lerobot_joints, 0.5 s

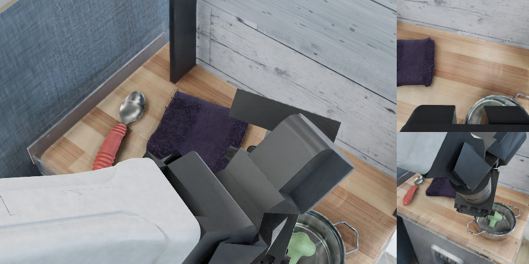R joints -19 68 30 -17 -20 -26, 258 -44 33, 63 16 -76, 24 -97 0, 5. Camera 9 -160 588, 46 36 -81, 62 -79 0
{"j1.pos": -18.7, "j2.pos": 68.0, "j3.pos": 30.3, "j4.pos": -16.8, "j5.pos": -20.5, "j6.pos": -26.2, "grip.pos": 7}

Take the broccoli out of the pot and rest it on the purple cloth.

{"j1.pos": -19.5, "j2.pos": 68.9, "j3.pos": 29.7, "j4.pos": -16.9, "j5.pos": -21.1, "j6.pos": -27.4, "grip.pos": 38}
